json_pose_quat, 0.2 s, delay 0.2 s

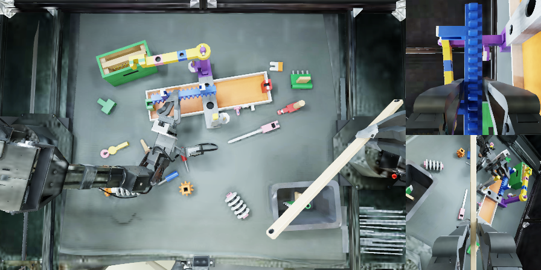R 24 -275 309, 5 62 -79, 75 50 43, 8. L 141 66 92, 94 -35 -1, 0 1 -100, 21. Camera -5 -7 717, 7 1 -100, 1 -100 0
{"right": {"position": [0.024, -0.275, 0.309], "rotation": [0.115, -0.398, -0.857, -0.305], "gripper": 0.008}, "left": {"position": [0.141, 0.066, 0.092], "rotation": [0.405, -0.403, 0.585, -0.576], "gripper": 0.021}}

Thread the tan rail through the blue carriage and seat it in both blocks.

{"right": {"position": [0.067, -0.258, 0.269], "rotation": [0.084, -0.444, -0.854, -0.260], "gripper": 0.000}, "left": {"gripper": 0.000}}
